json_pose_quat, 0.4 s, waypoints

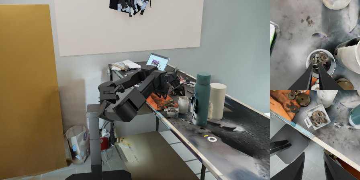R 451 -277 164, 30 30 -90, 70 -71 0, 36. L 659 -72 76, 47 -33 -82, -57 -82 0, 11. Base. Camera 78 -1732 756, 13 93 -34, 99 -13 0
{"right": {"position": [0.451, -0.277, 0.164], "rotation": [0.085, -0.903, -0.370, -0.203], "gripper": 0.036}, "left": {"position": [0.659, -0.072, 0.076], "rotation": [0.091, 0.911, -0.284, 0.285], "gripper": 0.011}, "base": [0.000, 0.000, 0.000]}

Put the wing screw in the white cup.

{"right": {"position": [0.451, -0.277, 0.165]}, "left": {"position": [0.659, -0.073, 0.073], "gripper": 0.004}}
